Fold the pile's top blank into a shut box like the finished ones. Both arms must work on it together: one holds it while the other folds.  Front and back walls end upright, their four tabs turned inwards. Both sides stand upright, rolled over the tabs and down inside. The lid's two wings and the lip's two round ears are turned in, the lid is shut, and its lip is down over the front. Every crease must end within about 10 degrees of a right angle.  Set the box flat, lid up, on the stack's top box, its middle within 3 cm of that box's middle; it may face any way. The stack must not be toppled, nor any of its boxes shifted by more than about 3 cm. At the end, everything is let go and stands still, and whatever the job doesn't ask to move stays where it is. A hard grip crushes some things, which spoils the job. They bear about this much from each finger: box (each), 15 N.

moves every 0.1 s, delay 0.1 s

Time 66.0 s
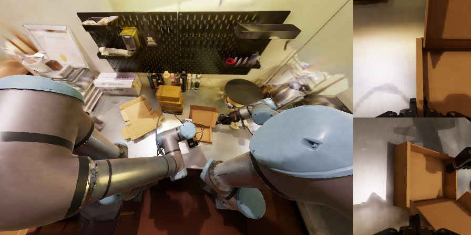C560 R567666326436577503424437512000 L517683309504596526599500485008

R488495494499500493500 L499502499
R492497496500500495500 L499502499
R495498498 L499502499
R497499499 L499502499
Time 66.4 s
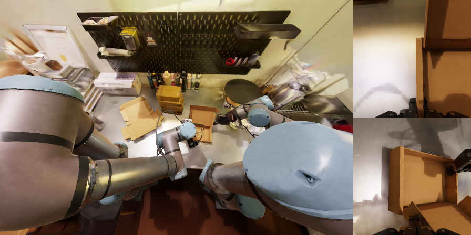C560 R565665325440580502421440512000 L517683309504596526599500485008

R508496501500500497500 L499502499
R517492503499500496500 L499502499
R532490513497500485500 L499502499
R545488522496500475500 L499502499
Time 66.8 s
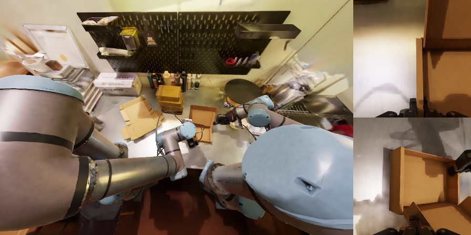C560 R569664326445583501418445513000 L517683309504596526599500485008

R546484531495500470500 L499502499
R543481537495500468500 L499502499
R529475540497500476500 L499502499
R515471541498500484500 L499502499
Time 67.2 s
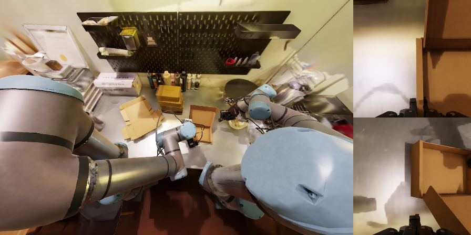C560 R578661332464593498407465514000 L517683309504596526599500485008

R505472536499500491500 L499502499
R499474530499500496500 L499502499
R498482520 L499502499
R498488513 L499502499
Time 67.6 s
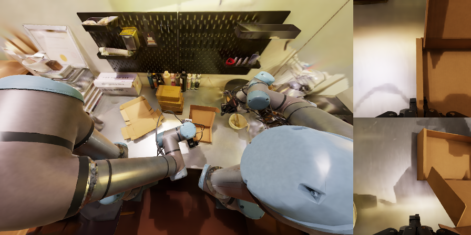C560 R579654341471596497405472514000 L517683309504596526599500485008

R494493506 L499502499
R489496502 L499502499
R488496495 L499502499
R487495489 L499502499
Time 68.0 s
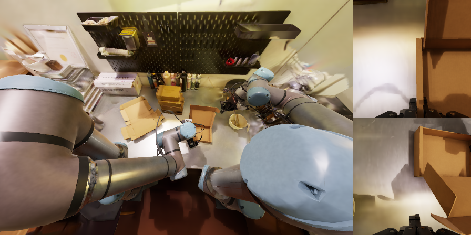C560 R577652342472596497405472514000 L517683309504596526599500485008

R486494484 L499502499
R485494480 L499502499
R481495483 L499502499
R478496486 L499502499
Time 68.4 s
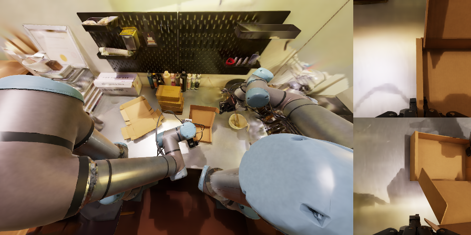C560 R575651338472596497405472514000 L517683309504596526599500485008

R479498494 L499502499
R482499500 L499502499
R487500502 L499502499
R492500503 L499502499
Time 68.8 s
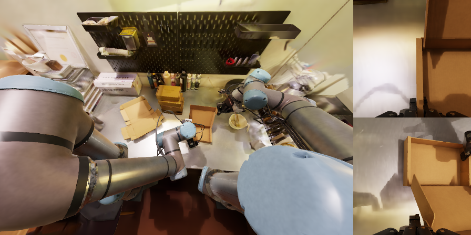C560 R570650337471596497405472514000 L517683309504596526599500485008

R496501502 L499502499
R498500502 L499502499
R506497501 L499502499
R513493501 L499502499
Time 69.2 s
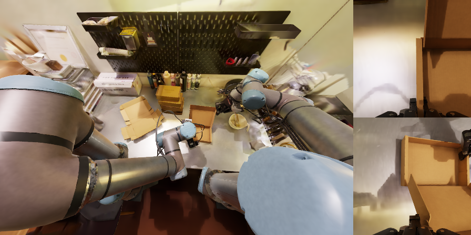C560 R569650337471596497405472514000 L517683309504596526599500485008

R513493500 L499502499
R512495500 L499502499
R508496500 L499502499
R505498500 L499502499
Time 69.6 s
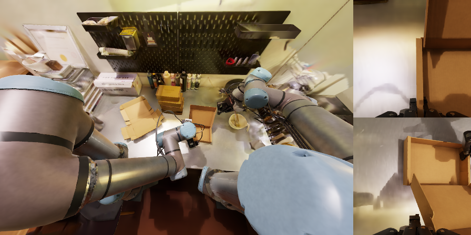C560 R572649337471596497405472514000 L517683309504596526599500485008

R503499500 L499502499
R502499500 L499502499
L499502499
L499502499
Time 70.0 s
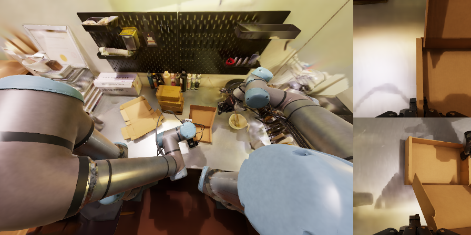C560 R572649337471596497405472514000 L517683309504596526599500485008

L499502499
L499502499
L499502499
L499502499
L499502499
R505499519499500502500 L499502499
R510497538497499505500 L499502499
R507496553496498507500 L499502499
R503496562495498508500 L499502499
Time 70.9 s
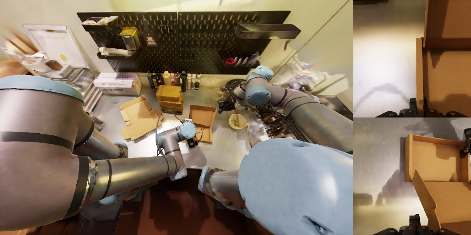C560 R574648345469595495406469514000 L517683309504596526599500485008

R482497552496498507500 L499502499
R462499539497499505500 L499502499
R452497516498499503500 L499502499
R448495497 L499502499
